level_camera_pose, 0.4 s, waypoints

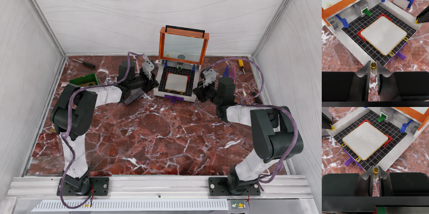R 175 753 544, -52 34 78, 83 0 55, 9. L -14 751 583, 79 34 52, 55 0 -84, 9. Camera 857, 1 86 51, 100 -1 0
R544688386448534578583500555009 L496688396579534552555500416009

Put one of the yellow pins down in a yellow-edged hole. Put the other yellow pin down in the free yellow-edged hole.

R544683386448534578583500555000 L496683396578534552555500417000
